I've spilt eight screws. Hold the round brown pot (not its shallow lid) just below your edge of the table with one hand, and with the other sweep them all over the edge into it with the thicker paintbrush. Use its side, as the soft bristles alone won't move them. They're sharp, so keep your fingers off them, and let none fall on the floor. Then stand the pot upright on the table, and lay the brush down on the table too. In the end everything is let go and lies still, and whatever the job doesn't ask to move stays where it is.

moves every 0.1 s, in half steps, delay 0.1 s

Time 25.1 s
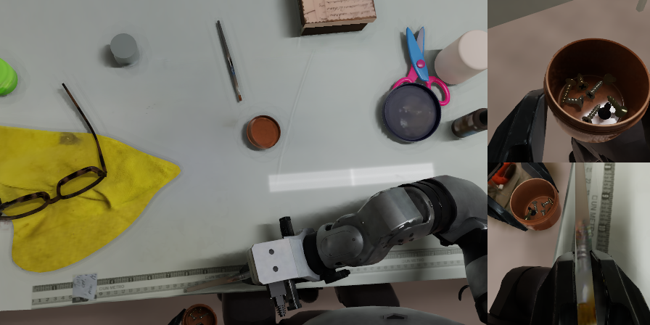C581 R515671234433569472479518596009e583649255 L501688216541548578589499454048e508636163

R562486556512508511493e594482496 L496400499504520501490
R564486559514506512493e596476488 L496392507506520501490
R550486549511504513493 L493412527504516501490
R536490538509502513493 L492430550506512501490
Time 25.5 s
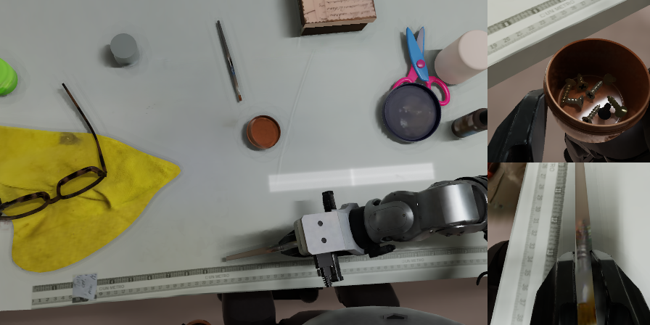C581 R529671243431569479483513598009e599646254 L500673214550549572582499443048e505624163

R515498524507500512493 L491464578504504499490
R501508515506500510493 L491486597
R492508506504500507493 L491502605
R494506507505500505493 L489504602e435528529
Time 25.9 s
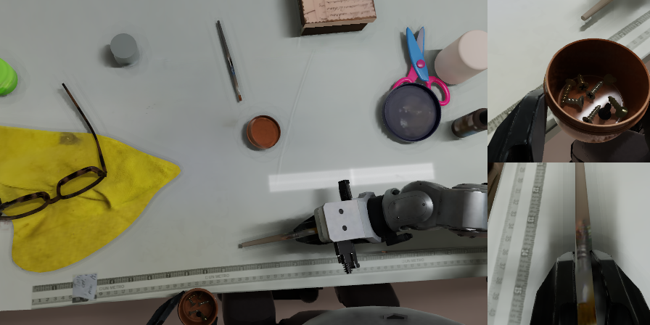C581 R533673247429568481484511598009e606646251 L500667225555547569579499438048e498618166

R495500505505500505493 L489510578e451532525
R497500505 L490516551
R497500505 L490522524
R499500506 L493522511
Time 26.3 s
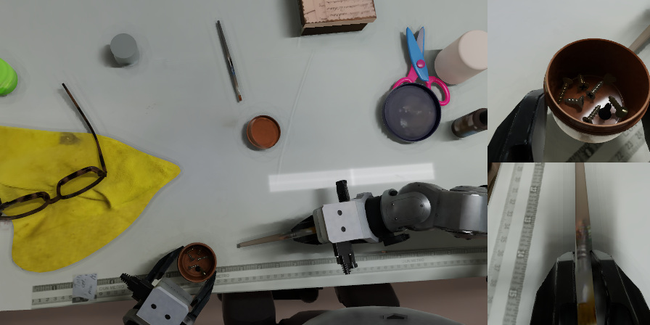C581 R532674247428567482483509598009e606646251 L500668239554547570579500439048e488623171

R499500504 L491520502
R499500504 L494516501
R499500504 L496510501
L495504503
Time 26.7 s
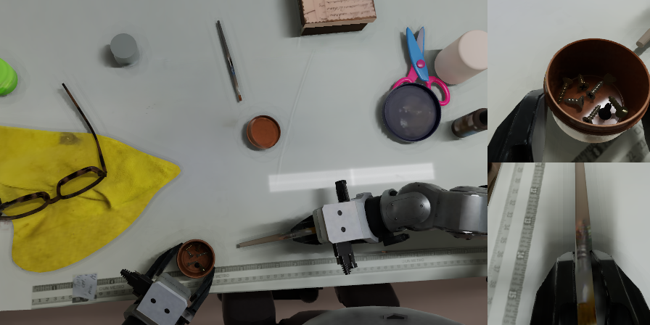C581 R532674247428566482483508598009e606647251 L499672240553547570580499440048e487626171

L495500503
L495500503
L497500503
L497500503
L495500503
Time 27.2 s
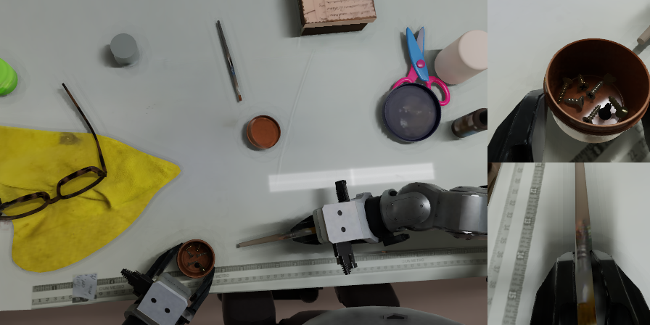C581 R532674247427566482483508598009e606647250 L499672240553547570580499440048e487626172

L496500501
L498498501
hold
hold
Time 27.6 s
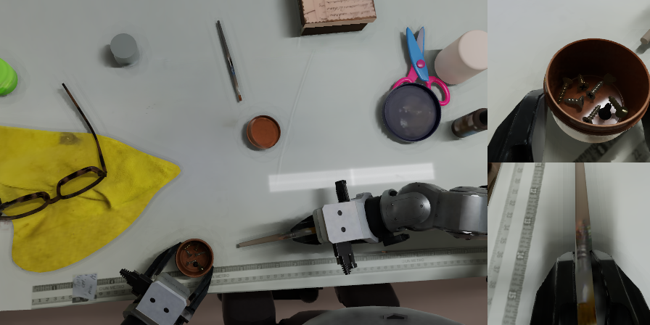C581 R532674247427566482483508598009e606647250 L499672240553547570580500440048e487627172

R499500504500502500529 L500498500500500500530
R499500504500502500529 L500498500500500500530
R499498504500500502520 L500500500500500500521
R499498504
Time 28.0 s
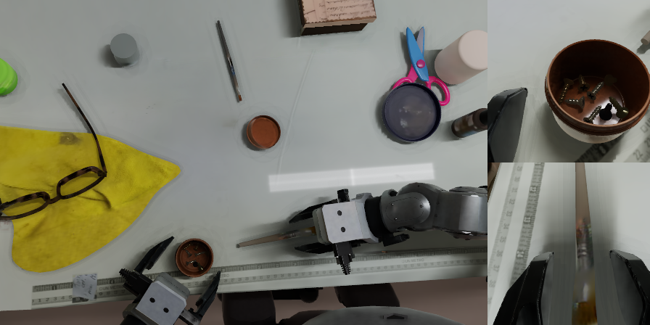C581 R532674247428566482483509598033e606647250 L499672241553547571580500440074e487627172

R499498504
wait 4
R498496500 L500498500
R498492500 L500494498
R501470502 L494474490
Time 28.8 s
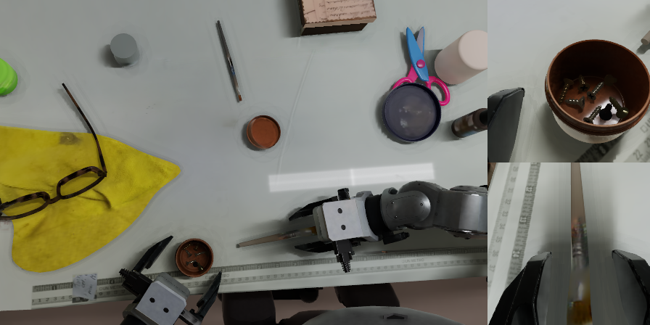C581 R532674248427566482484508598035e606646251 L499672240553547571580500440077e487626171

R503448505 L487454485
R507438512 L478440474
R512442517 L471436468
R511462515 L472450472
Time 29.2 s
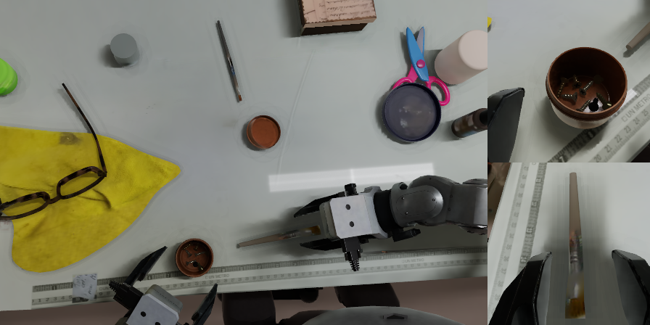C581 R533666249427567482483508598035e606643253 L496665236553548570580498440077e490620170

R505480505 L476464480
R500490500 L486480488
R500494502 L489490493
R500494502 L494498499
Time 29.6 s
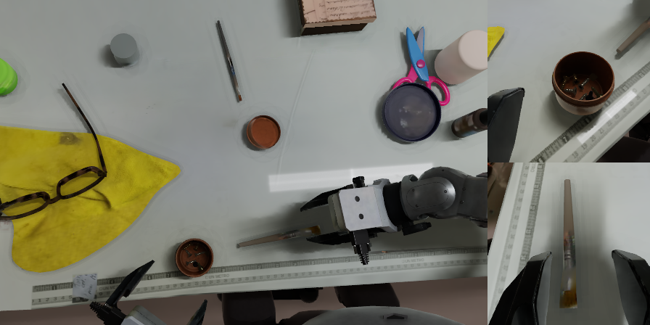C581 R534663251427566482483508598035e607640253 L494660233554547570580499440077e493617169

R500494502 L494500499
R500494502 L494500499
L494500499
L496500499
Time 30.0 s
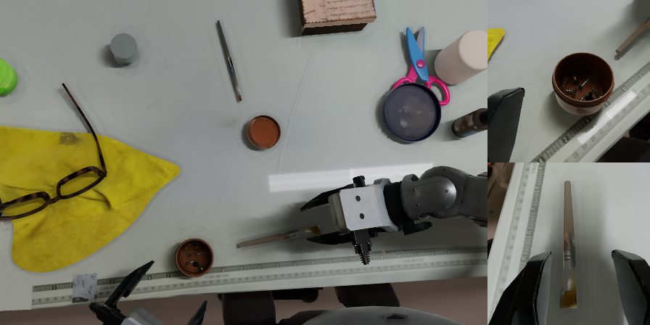C581 R534663251427566482483508598035e607640253 L493659233553547570580499440077e493617169

hold
hold
hold
hold
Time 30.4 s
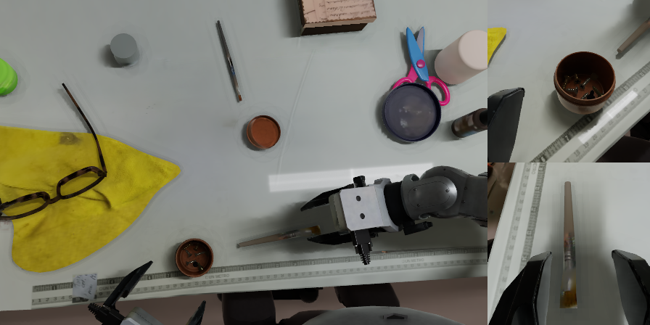C581 R534663251427566482483508598035e607640253 L493659233553547570580500440077e493617169

hold
hold
hold
hold
